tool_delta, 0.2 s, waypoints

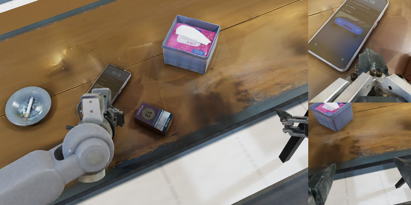R 275 703 410, -26 61 75, 95 0 32, 85. L -154 834 493, -1 69 72, 100 0 1, 0. Camera 868, -4 85 52, 100 5 0

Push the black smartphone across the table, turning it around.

R500500500500500500501 L499504503500500500500
